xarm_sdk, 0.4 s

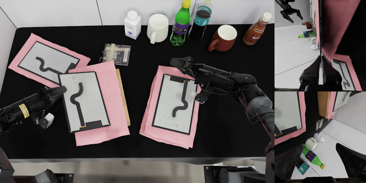R 359 -161 173, 59 66 -46, -6 61 79, 100. L 307 257 128, 59 -71 -39, -10 41 -91, 4. Camera -11 -3 857, 39 0 -92, -4 -100 -1
right.set_servo_cartesian([358.7, -161.3, 172.8, 120.5, 23.6, 151.8])
right.set_gripper_position(849)
left.set_servo_cartesian([306.5, 256.7, 127.7, -113.2, 9.8, -144.7])
left.set_gripper_position(31)

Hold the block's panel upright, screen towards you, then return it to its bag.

right.set_servo_cartesian([304.3, -265.7, 124.5, 119.9, 21.2, 144.4])
right.set_gripper_position(850)
left.set_servo_cartesian([305.4, 256.0, 157.7, -113.1, 10.7, -141.8])
left.set_gripper_position(0)
